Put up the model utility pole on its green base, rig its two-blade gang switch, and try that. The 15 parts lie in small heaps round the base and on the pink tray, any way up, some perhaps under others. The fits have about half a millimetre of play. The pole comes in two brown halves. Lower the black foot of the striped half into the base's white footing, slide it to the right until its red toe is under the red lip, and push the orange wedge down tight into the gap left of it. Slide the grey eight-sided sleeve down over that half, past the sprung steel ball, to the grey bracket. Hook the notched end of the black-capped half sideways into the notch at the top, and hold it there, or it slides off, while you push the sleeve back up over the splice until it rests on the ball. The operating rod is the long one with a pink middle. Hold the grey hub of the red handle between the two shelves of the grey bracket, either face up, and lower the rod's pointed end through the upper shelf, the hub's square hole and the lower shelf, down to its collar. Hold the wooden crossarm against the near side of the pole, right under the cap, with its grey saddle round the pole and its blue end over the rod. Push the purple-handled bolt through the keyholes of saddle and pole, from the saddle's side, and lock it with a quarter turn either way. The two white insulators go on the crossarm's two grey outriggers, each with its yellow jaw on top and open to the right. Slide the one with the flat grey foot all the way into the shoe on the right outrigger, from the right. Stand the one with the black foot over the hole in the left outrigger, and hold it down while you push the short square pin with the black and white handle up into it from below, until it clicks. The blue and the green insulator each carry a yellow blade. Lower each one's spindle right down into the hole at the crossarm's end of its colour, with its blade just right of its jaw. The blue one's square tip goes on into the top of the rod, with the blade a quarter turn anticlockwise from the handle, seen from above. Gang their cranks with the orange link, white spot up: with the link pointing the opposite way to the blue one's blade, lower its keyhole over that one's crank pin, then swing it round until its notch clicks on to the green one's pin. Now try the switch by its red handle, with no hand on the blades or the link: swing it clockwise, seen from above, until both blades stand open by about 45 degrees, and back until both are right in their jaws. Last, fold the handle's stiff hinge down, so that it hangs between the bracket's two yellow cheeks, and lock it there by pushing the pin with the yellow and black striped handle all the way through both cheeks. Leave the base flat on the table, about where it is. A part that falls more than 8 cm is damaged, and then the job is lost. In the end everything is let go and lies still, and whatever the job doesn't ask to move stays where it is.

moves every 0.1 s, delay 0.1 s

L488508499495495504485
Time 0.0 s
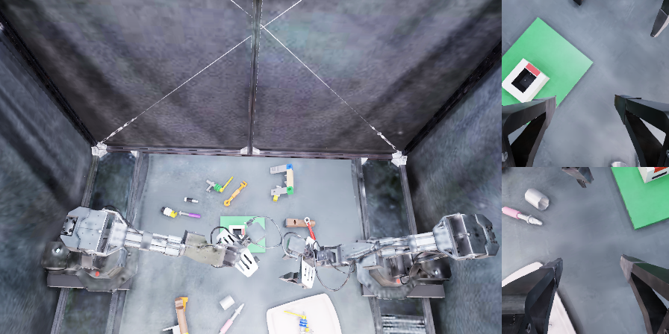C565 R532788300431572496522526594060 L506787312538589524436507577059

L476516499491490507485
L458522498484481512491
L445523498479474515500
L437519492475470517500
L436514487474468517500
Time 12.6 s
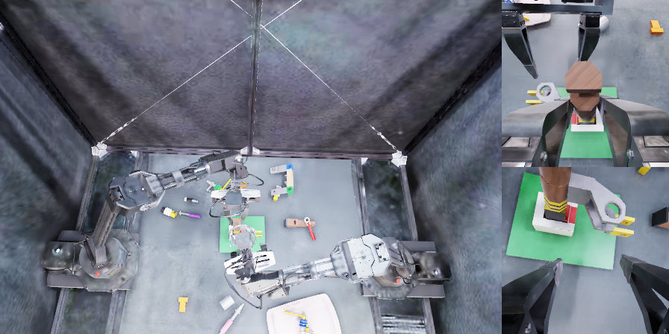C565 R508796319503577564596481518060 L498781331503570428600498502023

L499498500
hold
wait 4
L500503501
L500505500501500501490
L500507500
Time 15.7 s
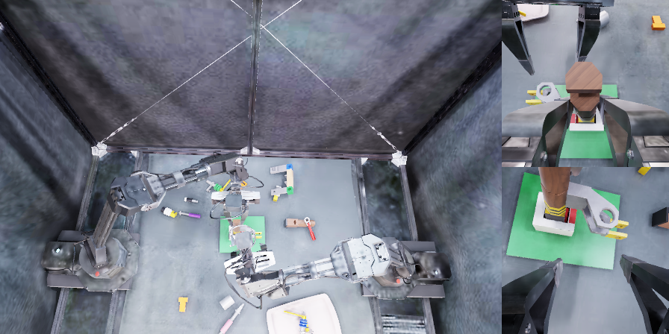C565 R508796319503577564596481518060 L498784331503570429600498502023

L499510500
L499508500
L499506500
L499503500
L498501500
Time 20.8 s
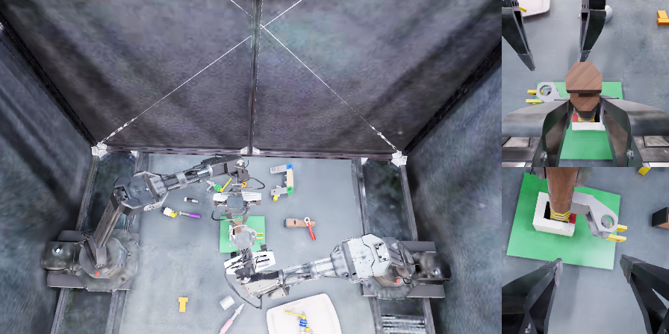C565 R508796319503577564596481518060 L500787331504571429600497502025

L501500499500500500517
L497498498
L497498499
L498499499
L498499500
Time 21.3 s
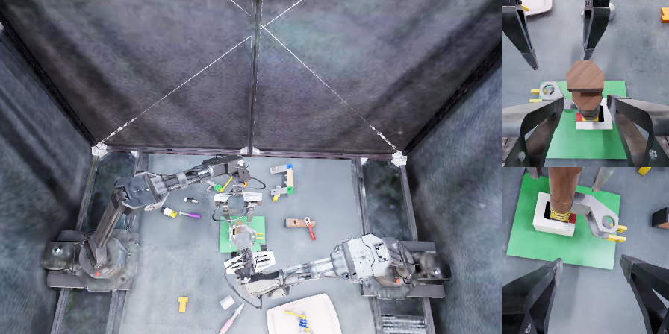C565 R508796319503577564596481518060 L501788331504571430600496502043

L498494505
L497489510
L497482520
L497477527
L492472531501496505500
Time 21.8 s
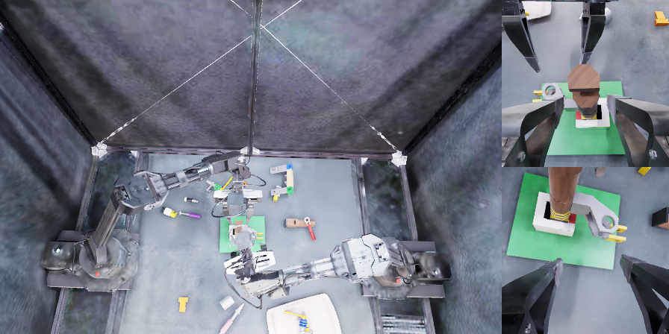C565 R508796319503577564596481518060 L500782335503571429600496500043

L488469532501493510500
L481470520502486521500
L475473509504481529500
L473478497506477533500
L474477490508476532500
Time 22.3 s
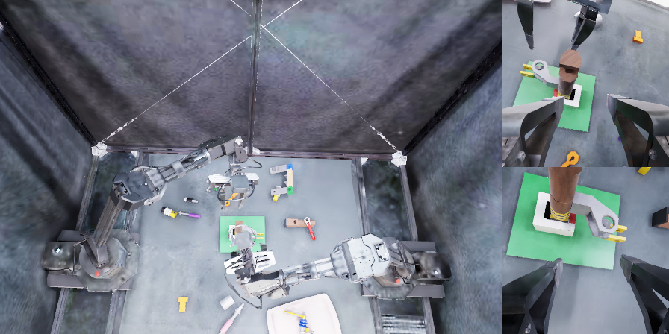C565 R508796319503577564596481518060 L492772342494573431592531525043

L476481482509476532500
L476485478509476532500
L477488475510475531500
L477491475512474530500
L478494474513474529500
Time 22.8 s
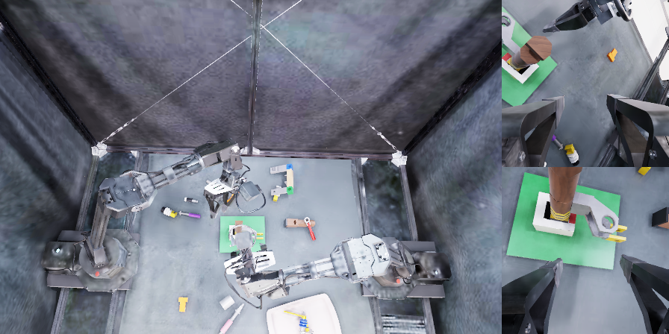C565 R508796319503577564596481518060 L481766334482576438547562563043

L479496473514474529500
L480499471516473527500
L480501471517472526500
L480504471518472524500
L481506471519471523500
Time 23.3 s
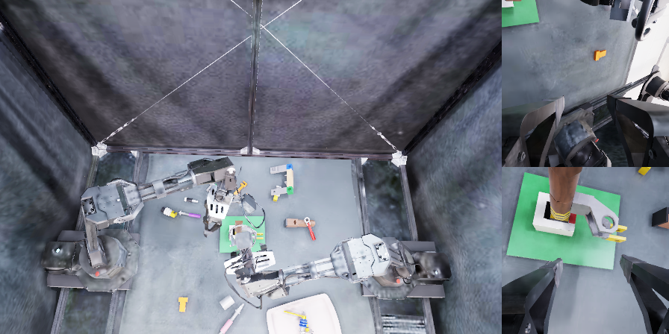C565 R508796319503577564596481518060 L472766321472580447485551585043

L481509470520470522500
L481512469521470521500
L481516469521470518500
L482518469522470516500
L482522469522468514500
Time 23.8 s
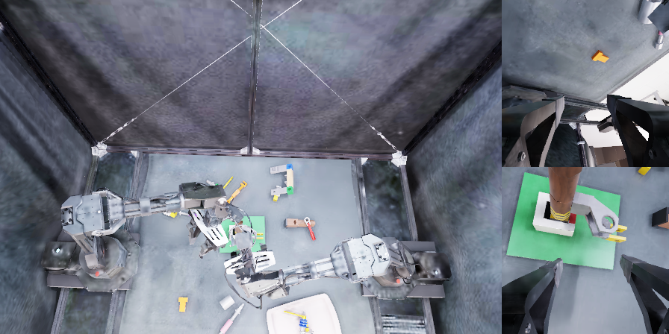C565 R508796319503577564596481518060 L464770307469586459433511574043

L482526468523467513500
L482532467523465510500
L483536466522465507500
L485545465520466503500
L485552464517467501500
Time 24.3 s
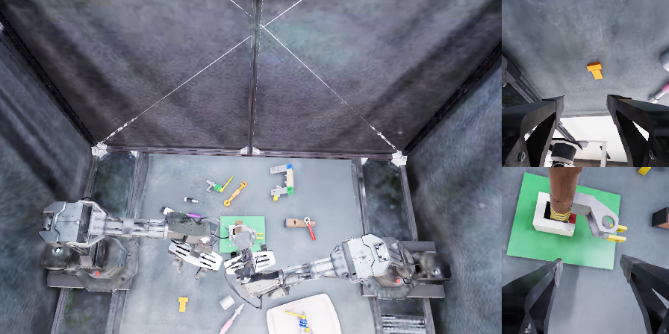C565 R508796319503577564596481518060 L457783289474593473405481524043

L488552471512476499500
L489550479508486499500
L491542491505493500500
L491536496503497501500
L493524501
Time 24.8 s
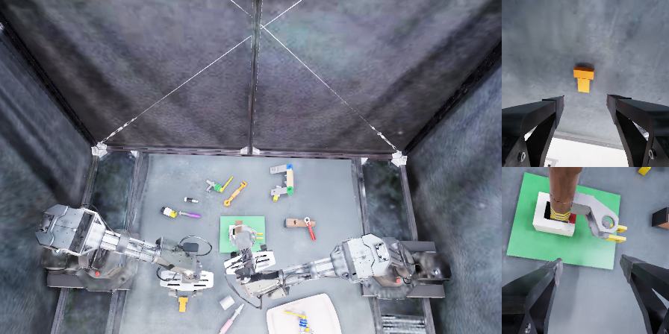C565 R508796319503577564596481518060 L454800279483596478402482499043

L494514502
L494509503
L494508504
L494508503
L494508503
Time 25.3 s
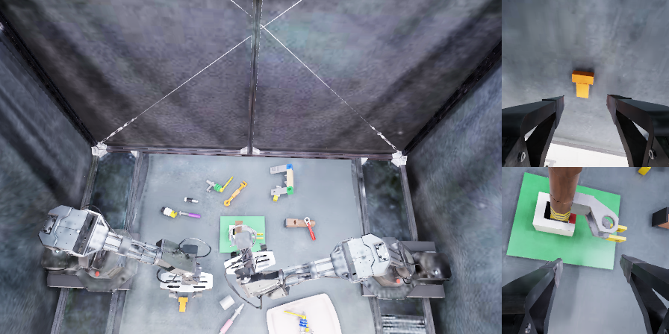C565 R508796319503577564596481518060 L454802279483596478402482498043

L495506503
L498503502
L499502501
hold
hold
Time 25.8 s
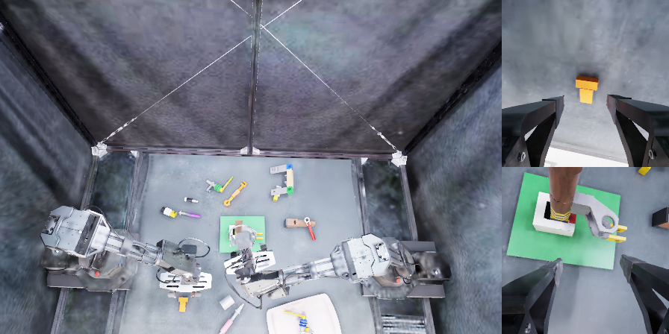C565 R508795319503577564596481518060 L453804279481596479402480498043

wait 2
L498508498
L497515497501501501500
L496519495
L497519495
L497517496
L498514496
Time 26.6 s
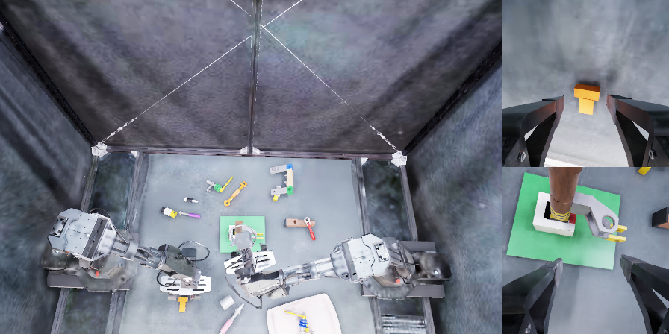C565 R508795319503577564596481518060 L452811278480596481402480498043

L498509497
L499504499
hold
hold
L500500499499501500460
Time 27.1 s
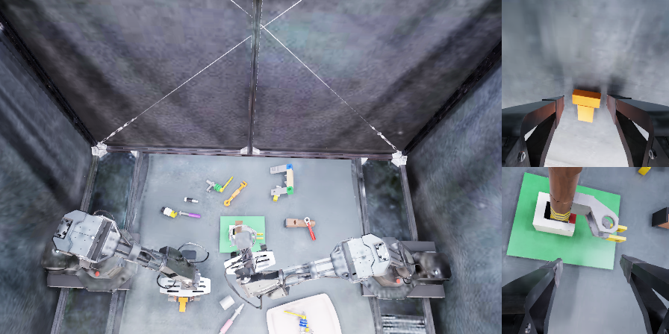C565 R508795319503577564596481518060 L451813277480596481402480498043

L500500499499501500460
L500499500500501500472
L500499500500500500473
L500499500500500500473
L500490501
L501480501501499500490
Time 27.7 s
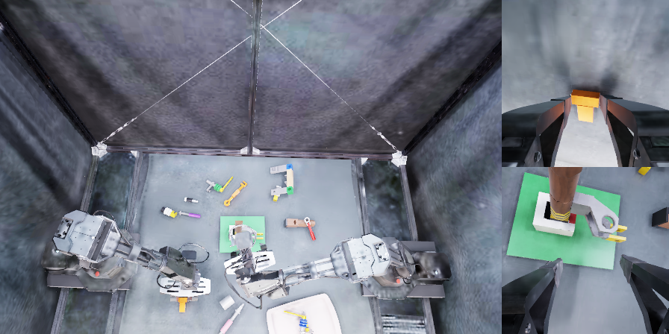C565 R508795319503577564596481518060 L451813277479596480402479500029

L501472501
L505467500
L506476499
L506486499
L506493499
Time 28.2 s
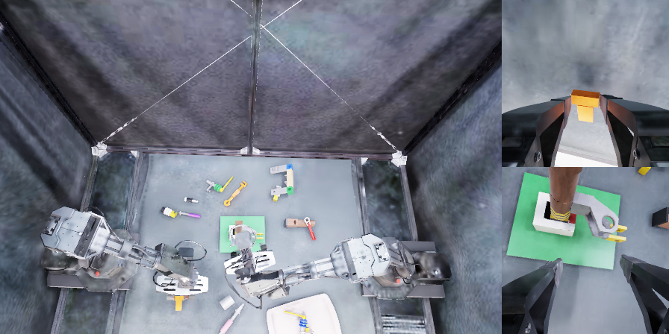C565 R508795319503577564596481518060 L449805278478596481403477499029

L506494499
L507495499
L507495499
L505496499
L502497499
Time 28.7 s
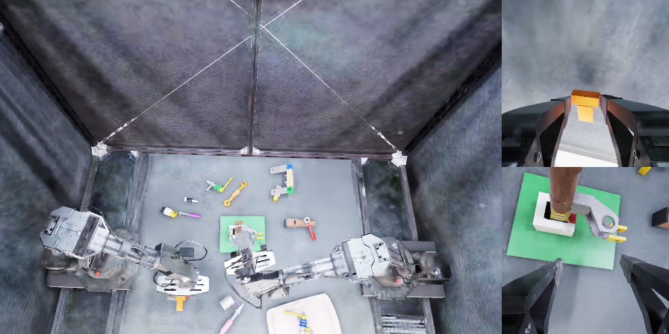C565 R508795319503577564596481518060 L451804278480596481402479498029

L501498500
hold
hold
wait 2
L503497496497507497490
L506494492495514494490
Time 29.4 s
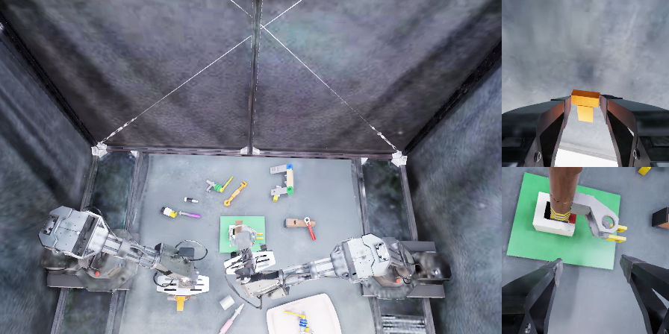C565 R508795319503577564596481518060 L451804277480596481402480500029

L503483479490525492490
L498474468487533491490
L490465458484538491490
L484460455482539491490
L477456455480539490490
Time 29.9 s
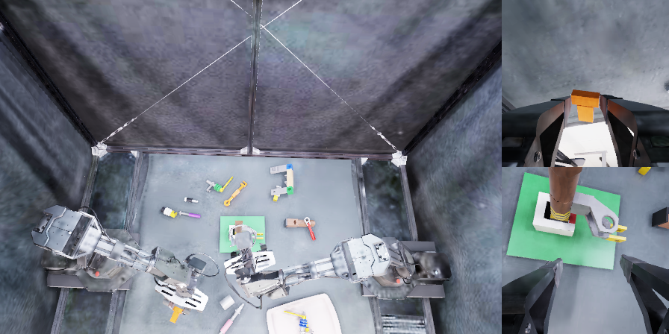C565 R508795319503577564596481518060 L449792265481594470413498550029

L472453457479539490490
L465456467480531486490
L460460477480523483490
L479492509494497486490
L501523536506474491490
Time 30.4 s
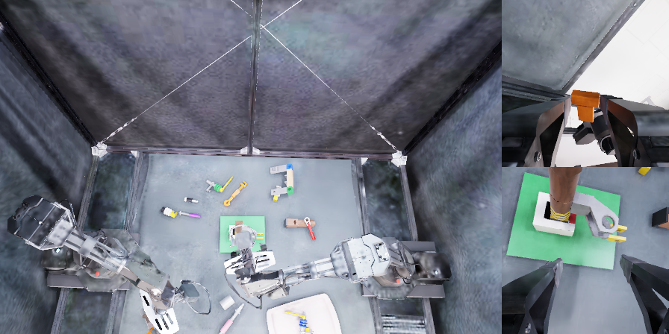C565 R508795319503577564596481518060 L436776254486588454443531576029

L518542556514461494490
L524546564516458494490
L524544569515459492490
L523542572515460490490
L521537576513462487490
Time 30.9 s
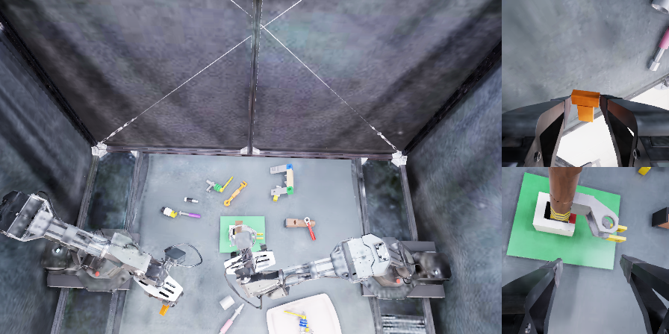C565 R508795319503577564596481518060 L446792280521595476410528532029

L519534577513464484490
L517529574508469478490
L516525569505475473490
L517513564509489470490
L518502558516500469490
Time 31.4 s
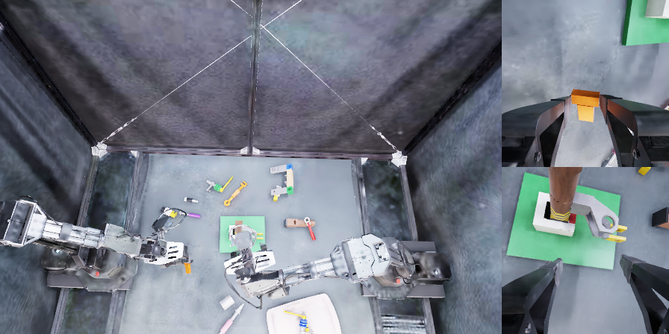C565 R508795319503577564596481518060 L458801314564577506423564498028

L521493543525513474490
L524486532530519479490
L526486518532524485490
L528487511533527488490
L531487509535527490490
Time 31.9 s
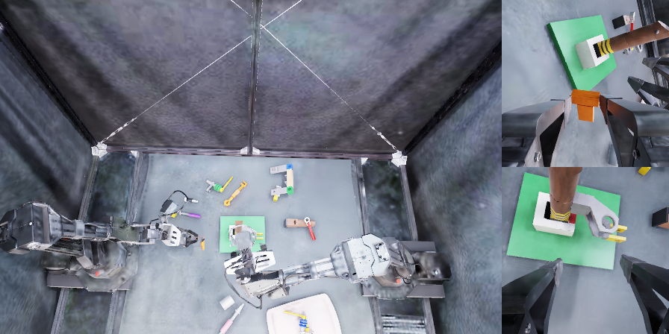C565 R508795319503577564596481518060 L469795325585552510450573546028

L532487509537525491490
L533489511538523491490
L533491512539521491490
L532494514538517492490
L531496514537515492490
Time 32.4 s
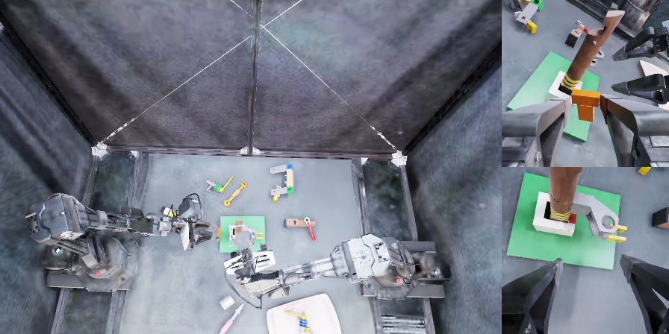C565 R508795319503577564596481518060 L484789331593536503484533593028

L527502511531512492490
L523507510526510492490
L517514507515505495490
L511519504506501497490
L505515502
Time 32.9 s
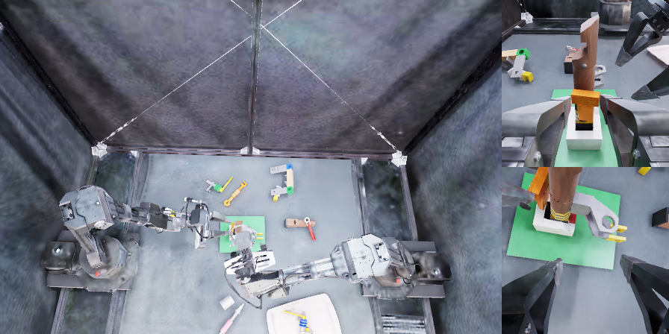C565 R508795319503577564596481518060 L494792334596527501499500600028

L502508500
L501503500
L501502499
L501502499
L501502499
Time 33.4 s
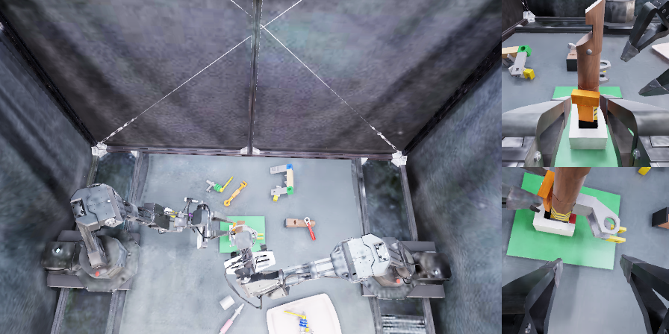C565 R508795319503577564596481518060 L495793335597526502498500600028

L501502499
L500501498
hold
hold
L500503497
L499505496
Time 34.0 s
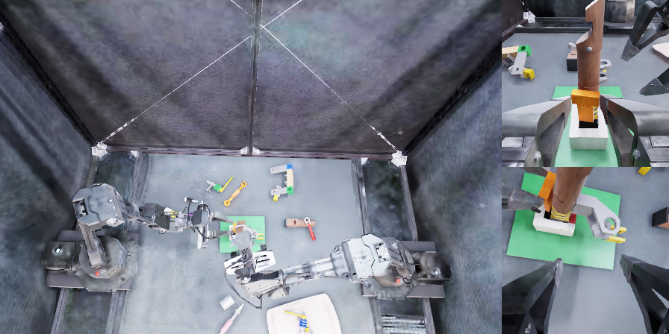C565 R508795319503577564596481518060 L495794335597526502498500600028

L499505495500500499490
L498503496
L498503496
L497504496
L497504496
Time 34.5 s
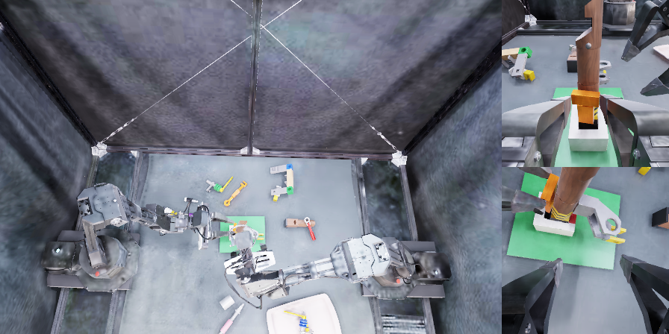C565 R508795319503577564596481518060 L495794335597524503497500600028

L497504497
L497503497
L498503497
L498503497
L498503497
L498503498
L498503498
L499502498
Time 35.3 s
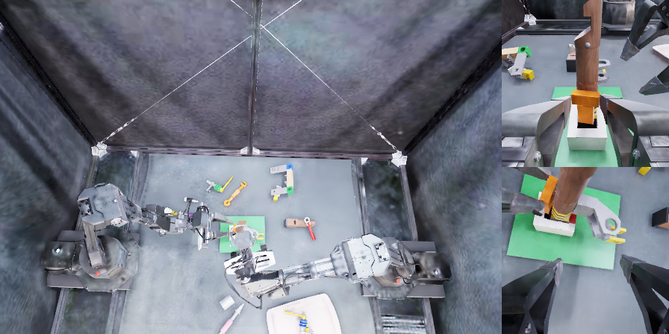C565 R508795319503577564596481518060 L494796333597525501499500600028

L500497505
L500496507
L500497506
L500496508500496498490
L500496509500495496490
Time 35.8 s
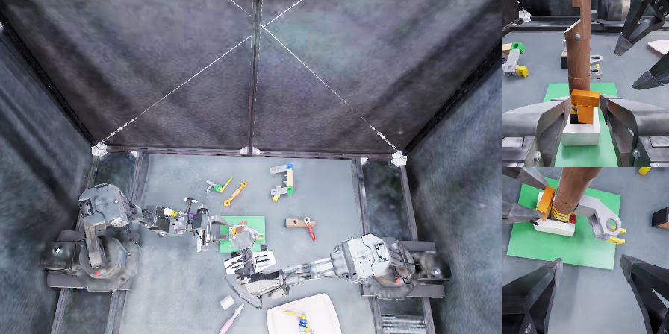C565 R508795319503577564596481518060 L495796333597525502498500600028

L500497506500496496490
L499499503
hold
hold
hold
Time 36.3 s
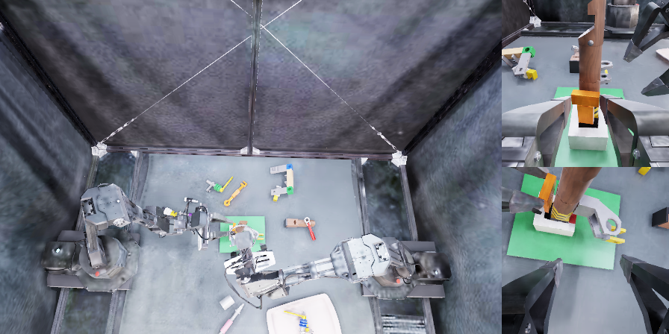C565 R508795319503577564596481518060 L494795335597522505494501600028

hold
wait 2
L500503499
L500506498500501499490
L500505498
L501505498
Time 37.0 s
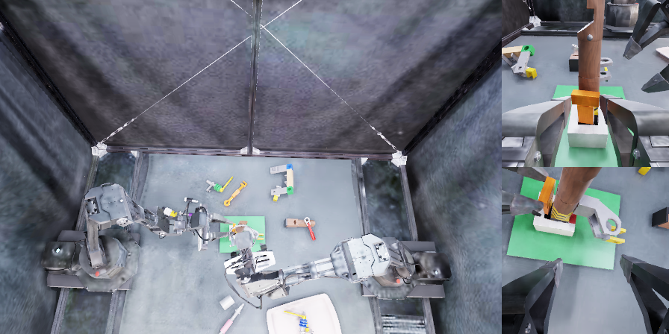C565 R508795319503577564596481518060 L494796335598521505495501600028

L501506499
L501506500
L500505501
L500504500
L500504500
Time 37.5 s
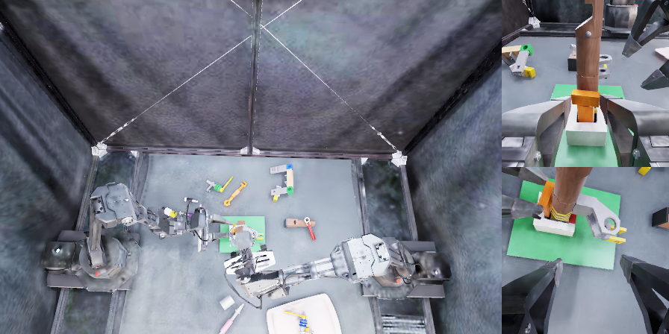C565 R508795319503577564596481518060 L494797334598520505495501600028

L500504500
L500504500
L500503500
L500503500
L500503500
L500503500
L500503500
L501503499
L501503499
L500503500
L500503500
L500501500501499500490
L500498500
L500499499500501499490
L501499499500502498490
L501500500500503498490
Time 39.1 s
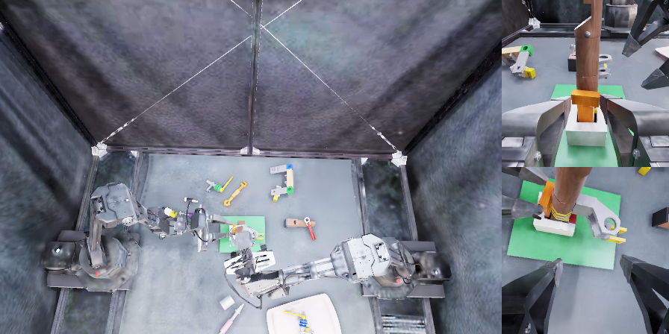C565 R508795319503577564596481518060 L494797334598519504495500600028

L501500499500504499490
L501501499499504500490
L501501499498504500490
L501501499498502501490
L500501499499499501490
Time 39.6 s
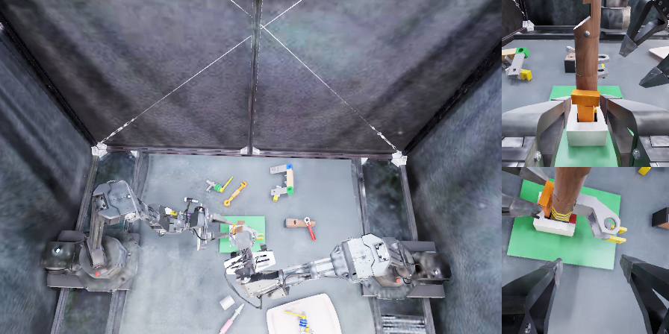C565 R508795319503577564596481518060 L494797335598518500500501600028

L500501499499497502490
L500501498499496502490
L500501499499496502490
L499500499500496501490
L499499498501496501490
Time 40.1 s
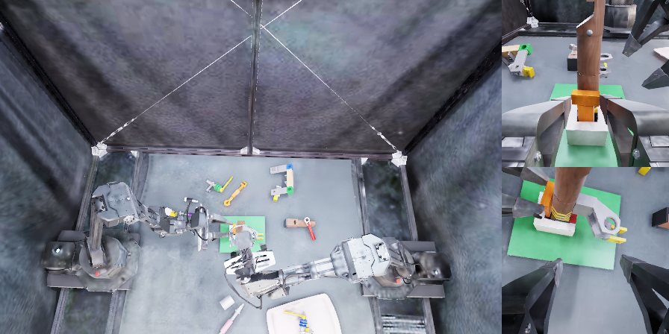C565 R508795319503577564596481518060 L494797335598520505495501600028

L499499498501496501490
L499498498500496501490
L499497498500496500490
L499497498501497500490
L499497498501496500490
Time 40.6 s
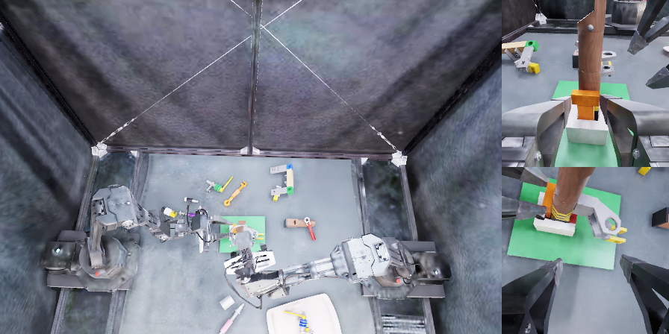C565 R508795319503577564596481518060 L494798335597522511489500599028

L499496498501498499490
L499496499502500497490
L499496499501502497490
L499496500500503497490
L500496500500504498490
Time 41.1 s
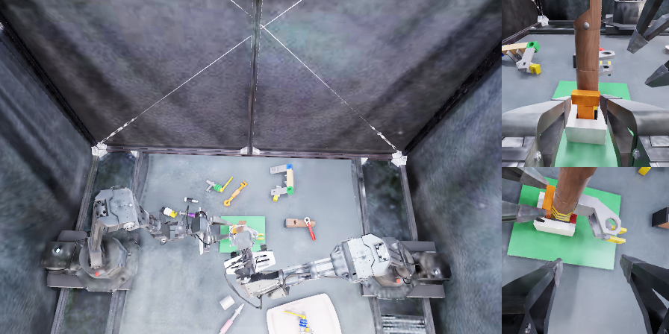C565 R508795319503577564596481518060 L494798334597520511490498599028

L500496501500504498490
L500496500498503498490
L501496500498502499490
L501497500
L502496499
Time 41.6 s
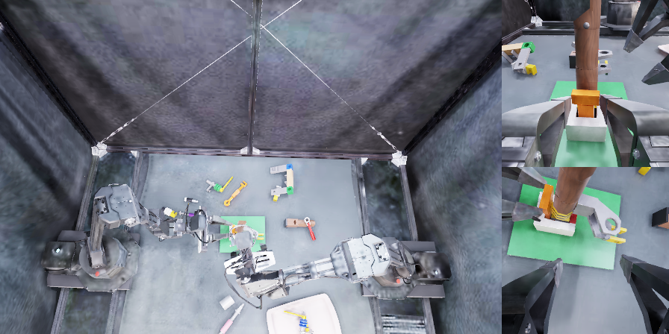C565 R508795319503577564596481518060 L494798334598520507493500600028

L501496500
L501496500
L501497500
L501496500
L501497500
